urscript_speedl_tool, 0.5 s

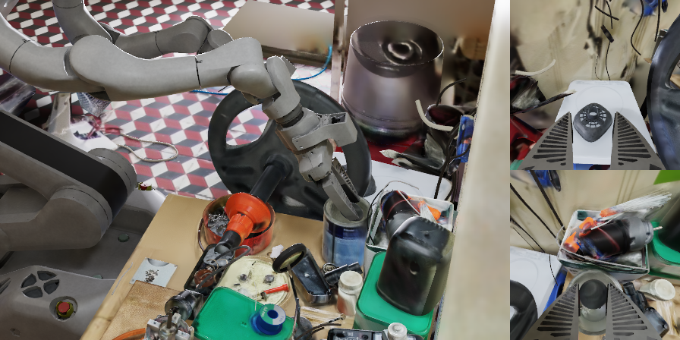R 199 1094 1339, 53 84 -8, -15 0 -99, 46. L 168 1186 1744, 79 53 -30, -36 0 -93, 74. Camera 1230, 0 60 80, 100 0 0

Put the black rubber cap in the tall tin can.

speedl(in_tool([-0.008, 0.001, 0.015, 0.01, 0.00, 0.00]), a=5) # right
rq_move(130) # right
speedl(in_tool([0.000, 0.000, 0.000, 0.00, 0.00, 0.00]), a=5) # left
rq_move(96) # left
